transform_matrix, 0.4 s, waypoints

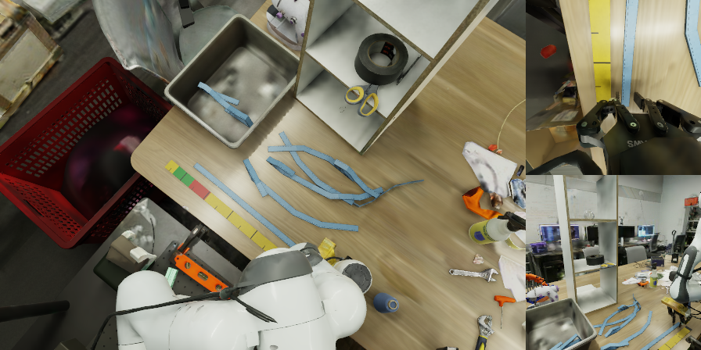R 369 -264 16, 0 0 -100, 100 1 0, 34. Camera 224 -94 1320, 19 15 -97, 64 -77 1
matrix: -0.005 1.000 -0.003 0.369 1.000 0.005 0.004 -0.264 0.004 -0.003 -1.000 0.016; gripper: 0.034

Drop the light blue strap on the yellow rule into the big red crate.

matrix: 0.000 1.000 -0.004 0.369 1.000 0.000 -0.001 -0.103 -0.001 -0.004 -1.000 0.054; gripper: 0.035
